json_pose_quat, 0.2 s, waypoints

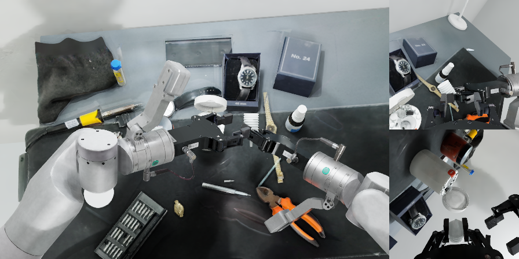R 398 -114 140, 66 67 -35, -20 60 77, 20. L 389 -73 203, 28 -87 -40, -72 -47 51, 45. Camera 113 21 1066, 31 -3 -95, -10 -100 0
{"right": {"position": [0.398, -0.114, 0.140], "rotation": [0.360, 0.074, 0.819, 0.440], "gripper": 0.020}, "left": {"position": [0.389, -0.073, 0.203], "rotation": [0.438, 0.791, -0.273, 0.327], "gripper": 0.045}}

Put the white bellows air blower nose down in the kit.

{"right": {"position": [0.395, -0.119, 0.142], "rotation": [0.443, -0.032, 0.795, 0.412], "gripper": 0.014}, "left": {"position": [0.389, -0.074, 0.203], "gripper": 0.046}}
